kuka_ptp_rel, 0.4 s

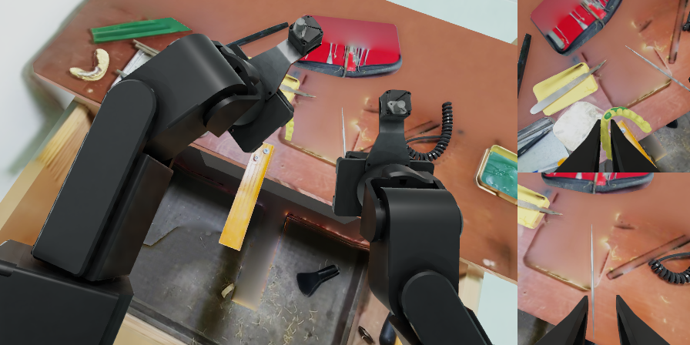R joints -23 0 31 -84 -4 -32 72, 507 -72 41, 56 -1 -83, -3 -100 -1, 28. L joints 44 -9 -30 60 30 -33 -70, 572 50 73, 28 -37 -88, -81 -58 -1, 10. Camera 357 66 525, 28 -1 -96, 0 -100 1

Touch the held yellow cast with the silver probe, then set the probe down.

R: PTP_REL {A1 -0.17, A2 -0.51, A3 0.08, A4 0.42, A5 0.31, A6 -0.15, A7 -0.12}
R: GRIP(27.9)
L: PTP_REL {A1 -0.10, A2 -0.18, A3 -0.18, A4 0.36, A5 -0.36, A6 -0.24, A7 0.03}
L: GRIP(0.0)
